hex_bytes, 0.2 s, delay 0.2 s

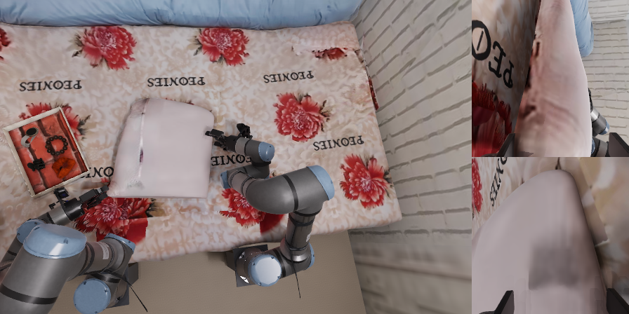R 102 1281 446, -73 59 36, 53 81 -26, 88. L -306 1234 184, 80 17 57, 14 -98 10, 88. Camera 1325, 17 95 27, 99 -17 0

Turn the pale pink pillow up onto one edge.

7FF8058038008008000008047FE84881F80480A000
